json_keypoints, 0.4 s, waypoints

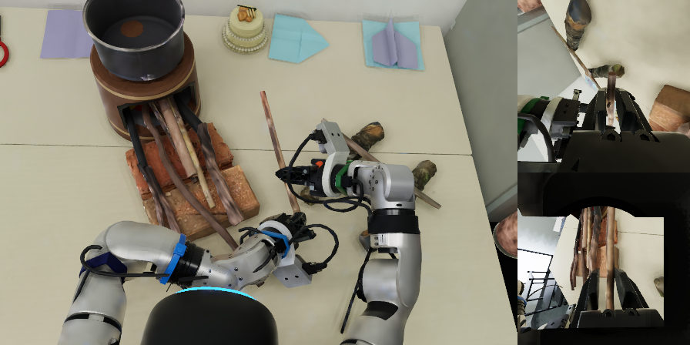R 374 -89 128, 30 77 -57, 43 -64 -64, 22. L 303 -117 103, 65 -48 -59, -6 74 -67, 11. Camera 6 -10 847, 45 -4 -89, 6 -100 7
{"right": {"points": [338.4, -180.6, 196.6, 365.5, -75.4, 141.6, 383.3, -102.2, 115.0]}, "left": {"points": [225.0, -59.9, 173.8, 302.0, -106.0, 92.6, 303.9, -128.8, 113.2]}}

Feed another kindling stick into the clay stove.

{"right": {"points": [338.4, -182.4, 194.7, 364.9, -77.2, 139.1, 383.4, -105.5, 111.5]}, "left": {"points": [225.7, -60.5, 175.2, 304.0, -110.4, 98.6, 305.2, -125.2, 112.0]}}
